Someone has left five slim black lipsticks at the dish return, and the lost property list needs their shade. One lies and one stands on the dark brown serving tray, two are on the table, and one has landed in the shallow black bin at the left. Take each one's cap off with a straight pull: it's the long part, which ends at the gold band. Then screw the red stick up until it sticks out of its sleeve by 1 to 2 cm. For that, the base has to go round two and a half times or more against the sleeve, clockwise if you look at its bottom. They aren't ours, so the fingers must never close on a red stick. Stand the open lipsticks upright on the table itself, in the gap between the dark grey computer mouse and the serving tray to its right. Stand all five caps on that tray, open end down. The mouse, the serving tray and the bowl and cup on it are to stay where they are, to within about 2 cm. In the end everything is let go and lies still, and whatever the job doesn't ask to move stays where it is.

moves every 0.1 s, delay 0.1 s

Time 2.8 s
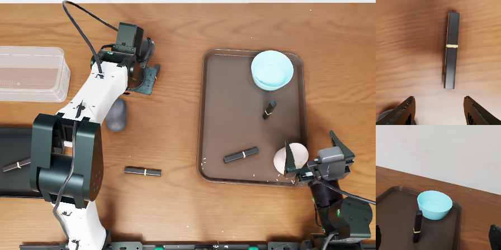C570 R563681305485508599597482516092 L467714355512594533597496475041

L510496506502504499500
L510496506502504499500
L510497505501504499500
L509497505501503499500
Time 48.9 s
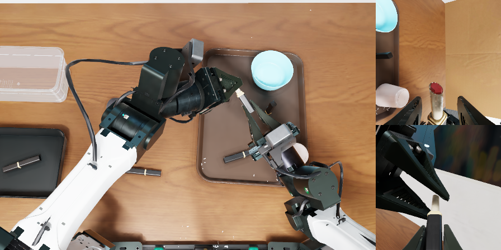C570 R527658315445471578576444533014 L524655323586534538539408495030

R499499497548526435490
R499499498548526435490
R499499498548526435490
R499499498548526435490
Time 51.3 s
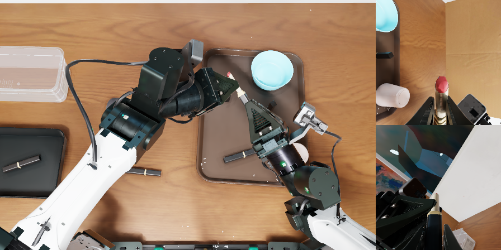C570 R528655315446470578515589544014 L524655323586535537539408495009

R496500496464475551490
R496500496475481536490
R496500495499496502490 L500500500500500500522
R495500495519507474490 L500500500500500500522
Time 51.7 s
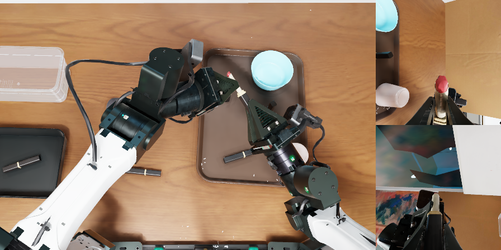C570 R529655316446470578475595519014 L524655323586534537539408495023

R496500496534516453490 L500500500500500500513
R496500496541521442490
R496500496545523437490
R496500496547524435490
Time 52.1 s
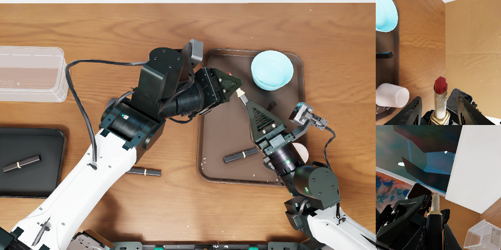C570 R528655315445471578522585548014 L524655323586534537539408495030

R496500496548525433490
R497500496549525433490
R497500496549525433490
R497500496549526433490
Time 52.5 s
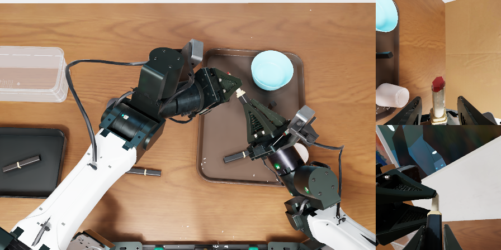C570 R527656314445470578574526562014 L524655323586534537539408495030

R497501497548526432490
R497501497548526432490
R498501497548526433490
R498499497549526433490
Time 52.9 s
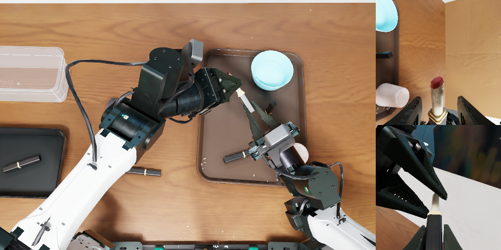C570 R527658315445471579578449536014 L524655323586534537539408495030

R498499497549526433490
R498499497549526433490
R498499497535518452490
R497499497522510470490
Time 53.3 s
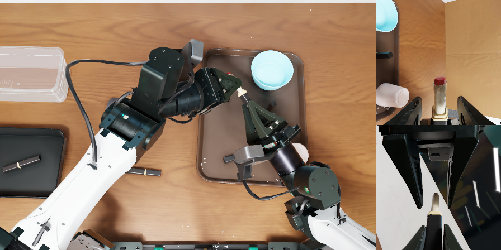C570 R528659316446471579533406488014 L524655323586534537539408495030

R497499497511504485490
R497499496506501493490
R497499496503499496490
R497499497502499498490
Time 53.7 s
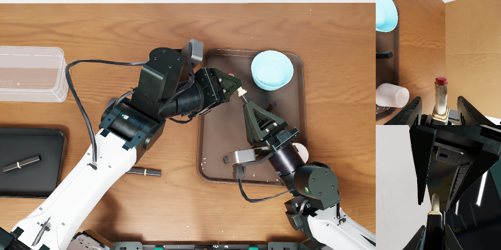C570 R528659316446471579521405479014 L524655323586534537539408495030

R498499497
R498500497
R499500498
hold
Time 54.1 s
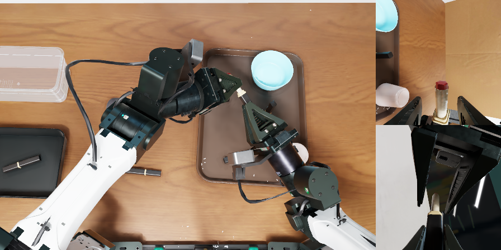C570 R528658316445470578520405478014 L524655323586534537539408495030

hold
R500501500513507482490
R500501500526515464490
R501501500524514467490
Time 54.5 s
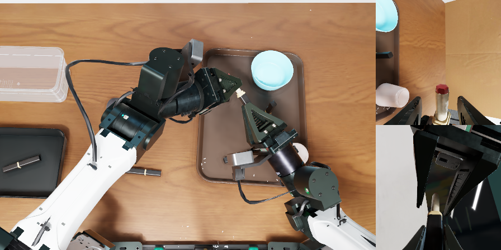C570 R528658316444470577507405469014 L524655323586534537539408495030

R501501500516510478490
R501501500508505489490
R501501500504503494490
R501501500502502497490
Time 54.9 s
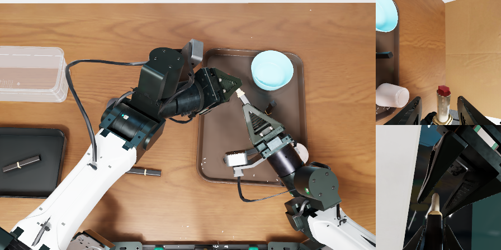C570 R528658316444470577488411456014 L524655323586534537539408495030

hold
R501502501
R501502501
R501502501
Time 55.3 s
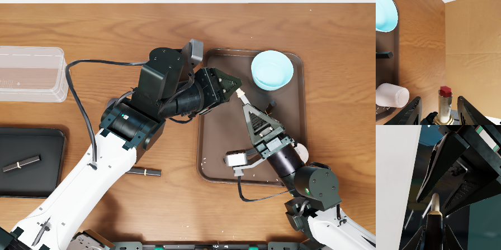C570 R528658316444470577486412455014 L524655323586534537539408495030

R501502501498499502490 L500500500500500500476
R500502500497499504490 L500500500500500500476
R500502501484491521490 L500500500500500500491
R501501500471484538490
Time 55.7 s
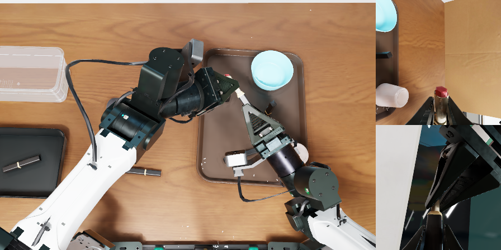C570 R528658316444470577490410457014 L524655323586534537539408495009

R500501500461478552490
R501501500456475559490
R501501501454474562490
R501501501453473563490
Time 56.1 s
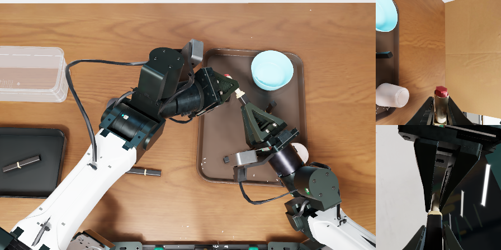C570 R527658315444470577543410496014 L524655323586534537539408495009

R501502501452473564490
R500502501451472565490
R500502501451472565490
R500502501451472565490
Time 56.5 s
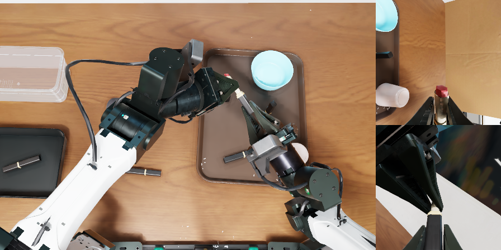C570 R526657314444470577581459543014 L524655323586534537539408495009

R500503501451472565490
R500503501451471565490
R499503500452471565490
R499503500452471564490
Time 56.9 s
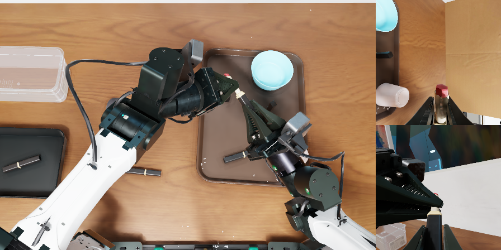C570 R527656314444470577569535563014 L524655323586535537539408495009

R499503500452471564490
R499502499452471564490
R498502499463477550490
R498502499474483535490
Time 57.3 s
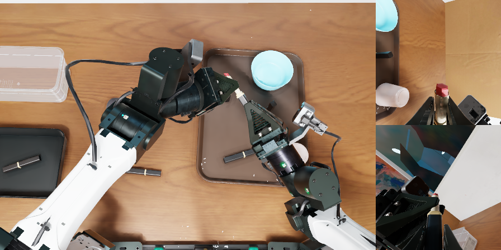C570 R528655314444470577517587546014 L524655323586534537539408495009

R498502499498497502490 L500500501500500500522
R498502499517509475490 L500500501500500500522
R498502499532518455490 L500500500500500500513
R498502499540522444490
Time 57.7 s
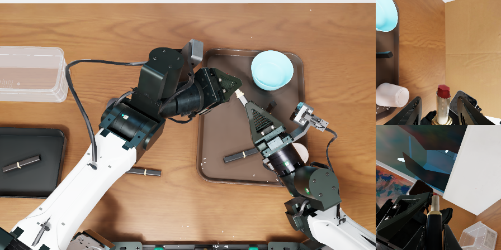C570 R528655314444470577524583550014 L524655323586534537539408495030

R498502499543525439490
R498502499545526437490
R499502499546526435490
R499502499547527435490
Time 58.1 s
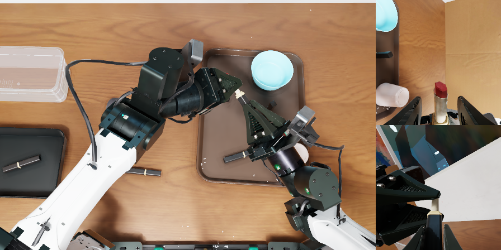C570 R527656314444470577576518562014 L524655323586534537539408495030

R499501499547527435490
R499501500547527435490
R499502500547527435490
R499502500547527435490
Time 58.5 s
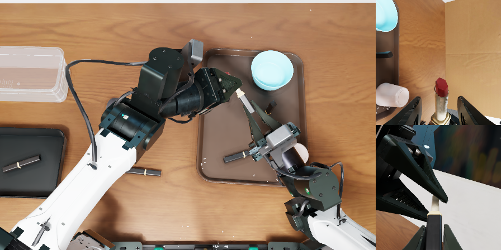C570 R527657314445470578579452538014 L524655323586534537539408495030

R499502500547527435490
R499502500546527435490
R499502500546527435490
R499502500547527435490
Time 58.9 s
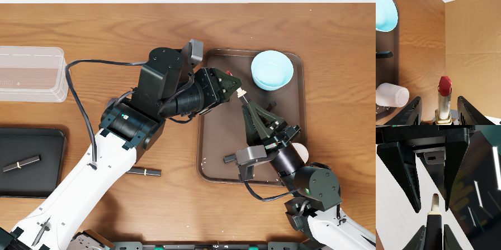C570 R528658315445470578535407489014 L524655323586534537539408495030

R499501499536520450490 L500500501500500500488
R499502499525514464490 L500500501500500500488
R499502499501500497490 L500500500500500500482
R499502499481489524490 L500500500500500500488
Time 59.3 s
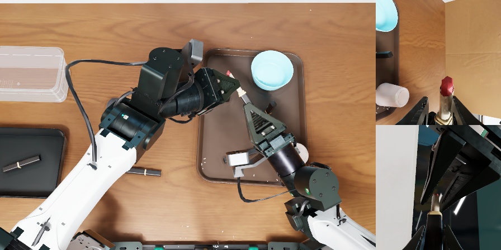C570 R528659316444470577494408460014 L524655323586534537539408495011

R499500499467480545490
R500499499459476556490
R500500500455474561490
R500500500453473564490
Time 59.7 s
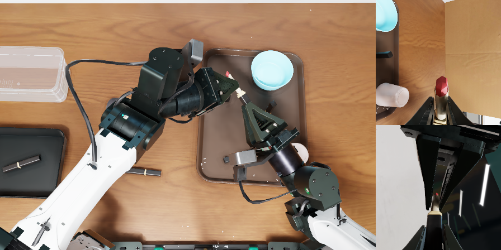C570 R527658315444470578548412500014 L524655323586534537539408495009

R500501500452472565490
R499501500451471565490
R499501500451471566490
R499501500451471566490
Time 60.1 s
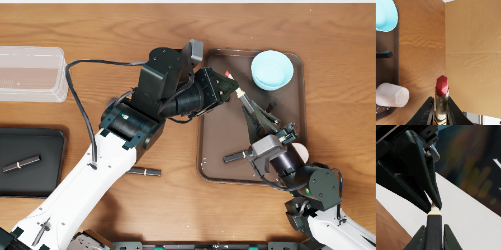C570 R527657314445470578582467546014 L524655323586535537539408496009

R499502500451471566490
R498502499452470565490
R498502499452470565490
R497502499452470565490
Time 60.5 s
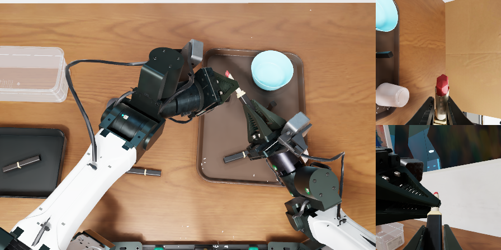C570 R527656314445470578570534563014 L524655323586535537539408496009

R497502499452470565490
R497502498452470565490
R497502498463476551490
R496501498474482536490
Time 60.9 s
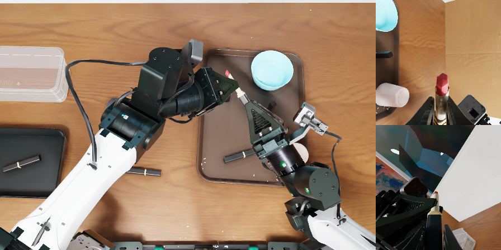C570 R528655315445470578517587546014 L524655323586534537539408495009

R496501498498496502490 L500500500500500500522
R496501497518508474490 L500500500500500500522
R497501498533517454490 L500500500500500500513
R497501498541522443490
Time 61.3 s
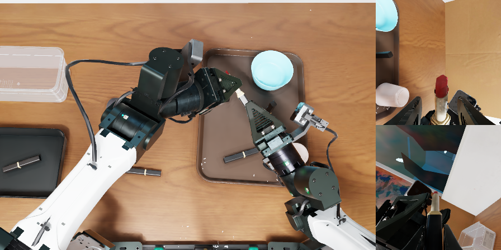C570 R528655314444470578525583550014 L524655323586534537539408496030

R497501498545524438490
R498501498547526435490
R498501499548526434490
R498501499548527433490
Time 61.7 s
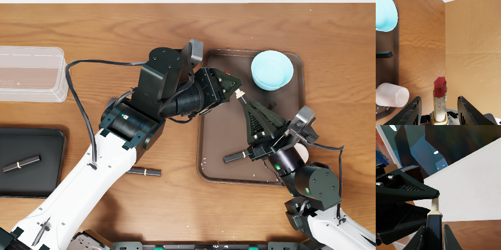C570 R527657314444470577577516562014 L524655323586534537539408496030

R498501499548527433490
R499501499548528433490
R499501499548527434490
R499501499548527434490
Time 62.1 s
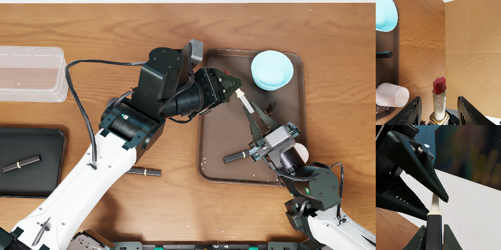C570 R527658314444470577578449536014 L524655323586534537539408496030

R499501500548528434490
R499501500548528434490
R499501500548528434490
R499501500548528434490
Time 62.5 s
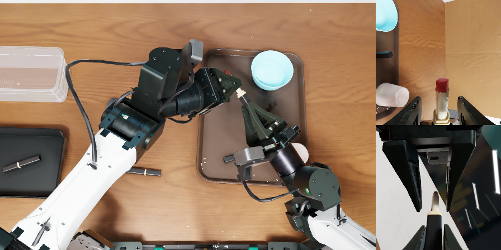C570 R528658315444470577531406485014 L524655323586534537539408496030

R499501500534520452490
R499501500521512470490
R499501500510506485490
R499501500505502493490
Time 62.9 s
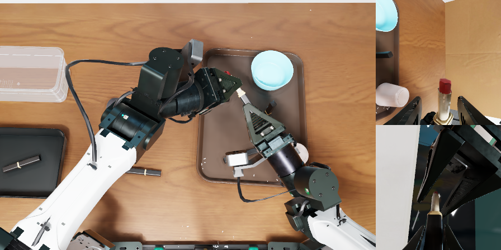C570 R528658316444469577489410457014 L524655323586534537539408496030

R500501500502501496490
hold
hold
hold
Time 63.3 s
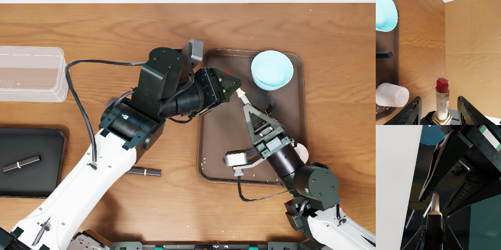C570 R528659316444470577486412455014 L524655323586534537539408496030

hold
hold
hold
hold
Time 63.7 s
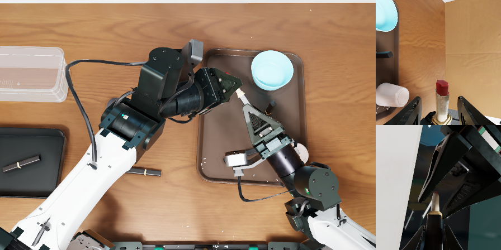C570 R528658316444470577486412455014 L524655323586534537539408496030

hold
R500500500499499503490 L500500500500500500476
R500500500498499504490 L500500500500500500476
R500500500484491521490 L500500500500500500490
